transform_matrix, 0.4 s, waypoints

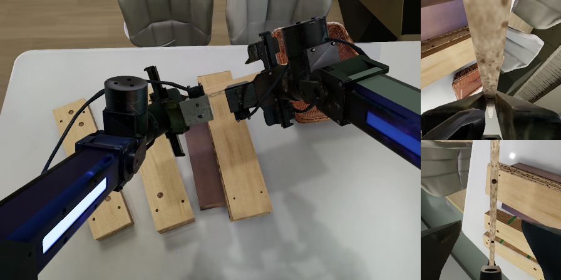R 495 -149 280, 59 25 -77, -77 -11 -63, 75. L 492 -12 257, 54 -63 -55, 76 10 64, 8. Camera 173 13 800, 38 -8 -92, -21 -98 0
right matrix: 0.242 -0.768 0.593 0.495 -0.962 -0.113 0.247 -0.149 -0.122 -0.631 -0.766 0.280; gripper: 0.075
left matrix: 0.348 0.763 0.545 0.492 0.768 0.101 -0.632 -0.012 -0.538 0.638 -0.551 0.257; gripper: 0.008

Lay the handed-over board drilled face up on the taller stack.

right matrix: 0.184 -0.805 0.564 0.461 -0.965 -0.038 0.261 -0.164 -0.188 -0.592 -0.784 0.322; gripper: 0.076
left matrix: 0.285 0.783 0.552 0.476 0.759 0.167 -0.629 0.020 -0.585 0.599 -0.547 0.248; gripper: 0.000
